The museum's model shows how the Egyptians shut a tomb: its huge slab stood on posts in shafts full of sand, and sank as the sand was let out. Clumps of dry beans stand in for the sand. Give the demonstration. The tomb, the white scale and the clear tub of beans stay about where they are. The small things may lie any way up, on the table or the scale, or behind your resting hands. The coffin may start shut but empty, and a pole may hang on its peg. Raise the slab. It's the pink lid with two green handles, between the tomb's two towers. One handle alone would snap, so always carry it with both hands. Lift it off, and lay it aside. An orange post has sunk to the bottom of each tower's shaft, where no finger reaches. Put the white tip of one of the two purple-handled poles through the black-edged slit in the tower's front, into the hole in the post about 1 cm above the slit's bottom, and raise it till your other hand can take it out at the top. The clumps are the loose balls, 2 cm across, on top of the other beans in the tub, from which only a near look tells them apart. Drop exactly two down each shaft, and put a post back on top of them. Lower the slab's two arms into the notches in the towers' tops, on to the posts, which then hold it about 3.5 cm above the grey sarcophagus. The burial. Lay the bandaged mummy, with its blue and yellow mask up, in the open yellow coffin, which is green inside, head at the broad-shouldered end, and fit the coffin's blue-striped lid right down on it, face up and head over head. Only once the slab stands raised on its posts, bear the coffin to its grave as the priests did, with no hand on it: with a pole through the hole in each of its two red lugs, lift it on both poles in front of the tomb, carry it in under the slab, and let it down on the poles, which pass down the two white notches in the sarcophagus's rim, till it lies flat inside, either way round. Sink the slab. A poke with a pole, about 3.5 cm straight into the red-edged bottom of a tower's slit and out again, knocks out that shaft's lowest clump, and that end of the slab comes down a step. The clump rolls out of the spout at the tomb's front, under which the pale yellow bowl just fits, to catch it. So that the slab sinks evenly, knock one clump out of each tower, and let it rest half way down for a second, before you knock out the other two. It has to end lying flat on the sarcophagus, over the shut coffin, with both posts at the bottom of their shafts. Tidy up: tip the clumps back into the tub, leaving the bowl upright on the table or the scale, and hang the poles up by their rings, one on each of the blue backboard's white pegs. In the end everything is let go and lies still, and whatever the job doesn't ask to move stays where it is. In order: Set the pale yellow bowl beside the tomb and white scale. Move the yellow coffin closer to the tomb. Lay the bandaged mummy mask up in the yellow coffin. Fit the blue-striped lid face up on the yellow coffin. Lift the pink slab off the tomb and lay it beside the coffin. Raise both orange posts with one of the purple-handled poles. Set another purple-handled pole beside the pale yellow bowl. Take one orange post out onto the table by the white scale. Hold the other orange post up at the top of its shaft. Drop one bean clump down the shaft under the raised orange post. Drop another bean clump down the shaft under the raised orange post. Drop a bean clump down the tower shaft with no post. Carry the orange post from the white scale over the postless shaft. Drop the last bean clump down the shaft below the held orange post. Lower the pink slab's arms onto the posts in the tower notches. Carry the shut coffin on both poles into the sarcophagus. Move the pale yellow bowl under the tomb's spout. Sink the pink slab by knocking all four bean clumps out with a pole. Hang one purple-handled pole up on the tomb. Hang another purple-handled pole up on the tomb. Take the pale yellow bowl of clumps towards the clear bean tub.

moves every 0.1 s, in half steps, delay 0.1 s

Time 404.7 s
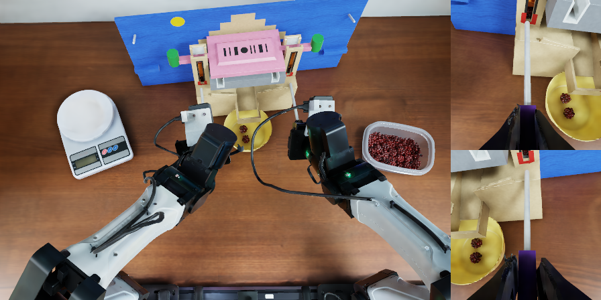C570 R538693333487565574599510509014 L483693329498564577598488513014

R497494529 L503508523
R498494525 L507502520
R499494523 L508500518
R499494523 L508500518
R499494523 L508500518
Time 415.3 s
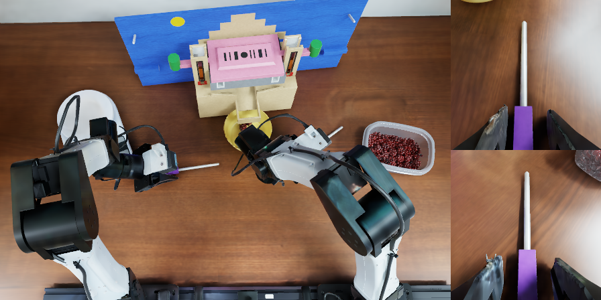C570 R548721328564564543559496419036 L463723316574566512517500401036

L498498504
R498488504 L499486508
R497476507 L501474513
R495448517 L502446522
R488420530505498504500 L503416534
R483390536510498508500 L498396540508492501521
R483370534513500510500 L495388537506484500521
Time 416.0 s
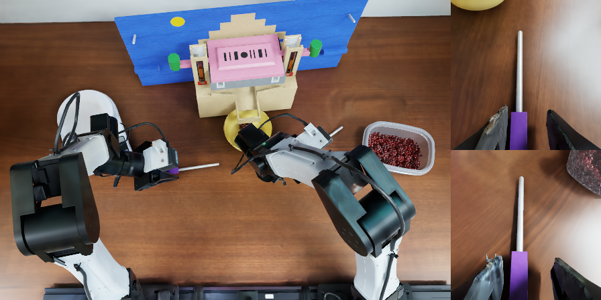C570 R549717327566564540559489420036 L464718316574567509516495401041

R487382531513500510500 L494416526490456498511
R488404528513500510500 L491442522476432496500
R494436519512500507500 L492466510458412491500
R496454516510500506500 L492482494443402487500
R496460516510500506500 L492488492437396485500
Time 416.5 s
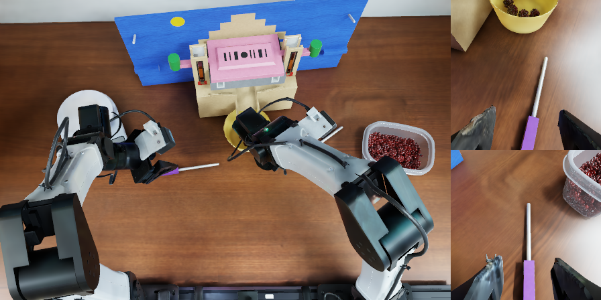C570 R547704329565564541559491420036 L463706319567568529551486415057

R496462516510500506500 L489488495437392485500
R496462516510500506500 L486490498439390485500
R496460516510500506500 L483492499441388486500
R496466514508500506500 L478494500443386487500
R500478511505502504500 L476494501444386488500
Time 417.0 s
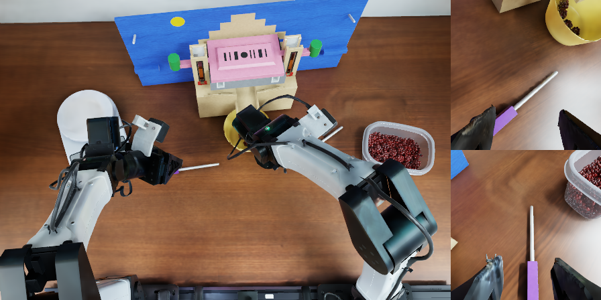C570 R546701330563564543560495420036 L464705317552576539584461464057

R503492503 L473494502446384490500
R506500502 L474494500446384490500
R504502502 L473484508451384493500
L471470523458384496500
L471468527460384496500
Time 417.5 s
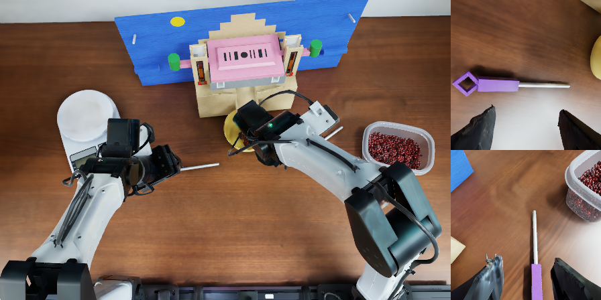C570 R546699331563564544559497420036 L463706312530590532579458544057

L471476523458384497500
L473480519458384497500
L477478519460384498500
L479478519460386498500
L482478518461388499500
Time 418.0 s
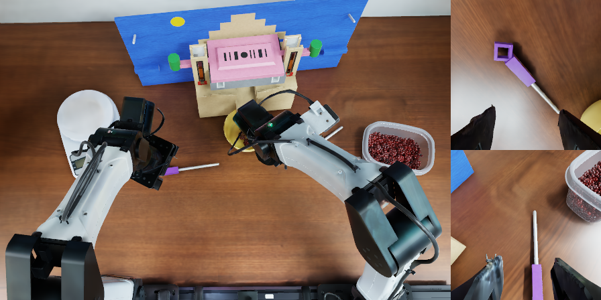C570 R546699331563564544559497420036 L462704311515598512531484594057

L485494520470406500500
L490508520478422500500
L491518516488448502500
L495518513497468503500
L495506513501482503500
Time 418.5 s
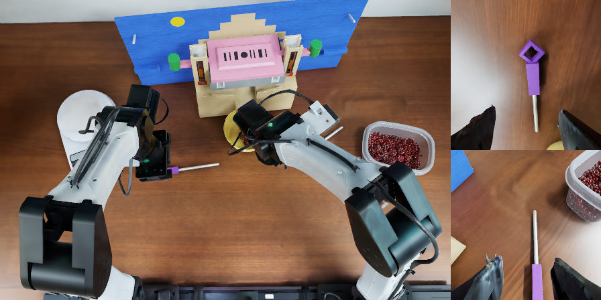C570 R546699331563564544559497420036 L462707313513599500489502599057

L492502510501490503500
L492502503498494504500
L492500503
L492498503
L491498505
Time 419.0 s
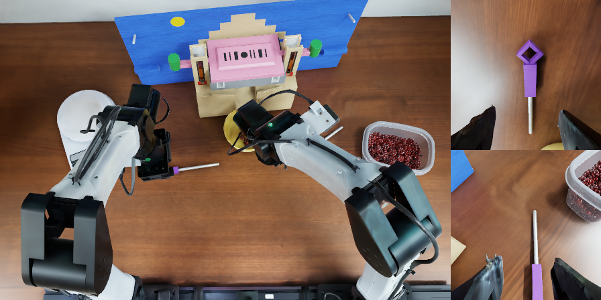C570 R546699331563564544559497420036 L462708314513599500486502599057

L491498505
L492498503
L496496505
L498496506
L498496506
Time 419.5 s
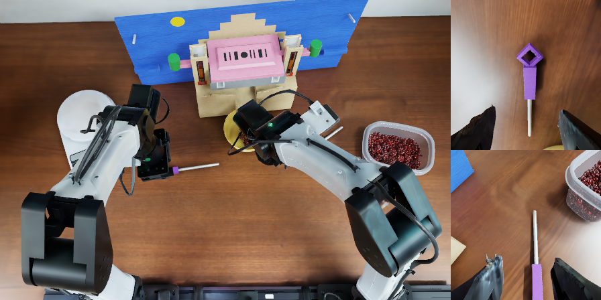C570 R546699331563564544559497420036 L462708314511599500485502599057

L500496506
L500496504
L500496504
hold
hold
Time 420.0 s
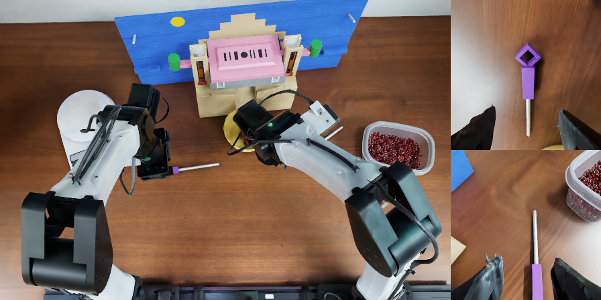C570 R546699331563564544559497420036 L462708314511599501485501599057

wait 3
L502510501
L502522501
L503548497
L506570492
L504578476492500499500
